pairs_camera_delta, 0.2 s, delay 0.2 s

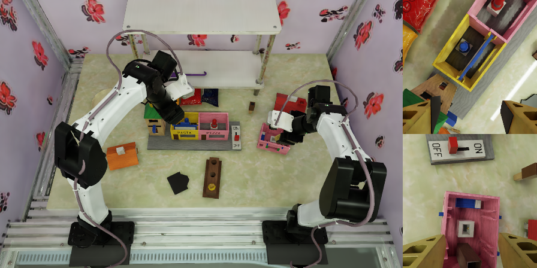R 263 -12 955, -41 13 90, 16 -96 22, 43. L -94 -73 923, 24 30 92, 57 72 -39, 54. Camera 952, 0 -49 -87

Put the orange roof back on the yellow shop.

R: position x=+46 y=+1 z=+14 rotation rx=-15.8 ry=+1.6 rz=+6.1 grip=-1 | L: position x=-61 y=+4 z=-34 rotation rx=+1.9 ry=-8.8 rz=-14.6 grip=+1
